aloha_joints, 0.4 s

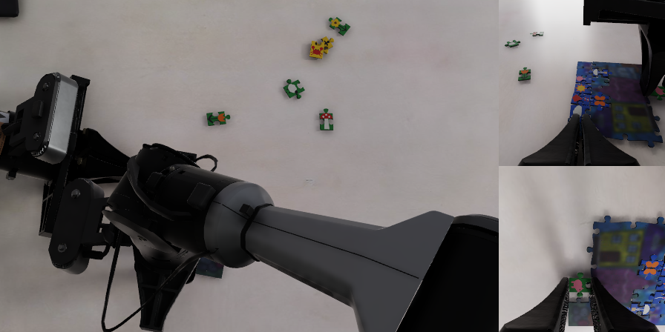R joints 59 118 -73 0 50 -21, 191 19 17, 0 -2 -100, 98 -18 1, 18. L joints -7 127 -51 96 -67 -18, 278 62 11, -10 -89 -44, -99 10 2, 1. Camera 19 -10 831, 31 -6 -95, -1 -100 6
[-0.128, 2.219, -0.887, 1.673, -1.163, -0.322, 0.01, 1.037, 2.054, -1.277, -0.006, 0.865, -0.361, 0.18]

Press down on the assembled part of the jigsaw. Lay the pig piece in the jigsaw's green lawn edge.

[-0.128, 2.220, -0.887, 1.673, -1.163, -0.322, 0.01, 1.034, 2.050, -1.267, 0.000, 0.852, -0.367, 0.33]
